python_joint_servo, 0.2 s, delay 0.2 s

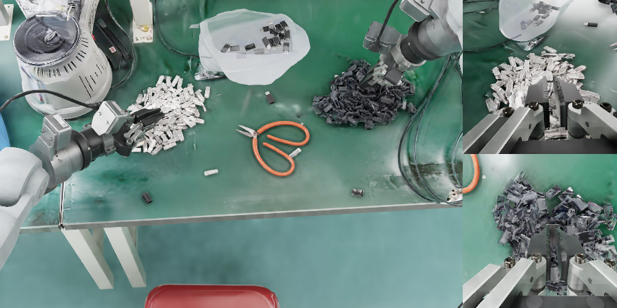R joints 34 66 -99 26 66 -18 -70, 726 -244 62, 18 35 -92, 88 -47 0, 10. L joints 8 -45 36 -69 -56 7 31, 695 129 37, 58 -71 -41, -78 -63 0, 6. Camera 86 31 1068, 45 -2 -89, -5 -100 0
right.servo_j([0.589, 1.158, -1.722, 0.453, 1.154, -0.320, -1.214])
right.gripper.move(0.010)
left.servo_j([0.135, -0.779, 0.622, -1.207, -0.978, 0.126, 0.542])
left.gripper.move(0.006)

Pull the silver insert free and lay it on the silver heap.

right.servo_j([0.559, 1.183, -1.728, 0.375, 1.153, -0.318, -1.235])
right.gripper.move(0.000)
left.servo_j([0.164, -0.779, 0.612, -1.230, -0.995, 0.133, 0.469])
left.gripper.move(0.000)
